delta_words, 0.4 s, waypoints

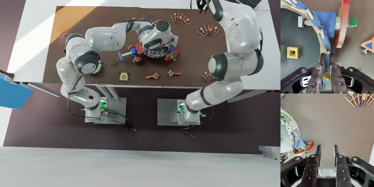R 406 767 751, 5 100 -2, 100 -5 -2, 26. L 188 982 596, 20 97 15, 47 4 -88, 12. Camera 1142, 0 97 25, 100 0 0

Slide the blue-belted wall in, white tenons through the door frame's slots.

R right 0 close 1 L left 3 away 7 cw 1 close 12
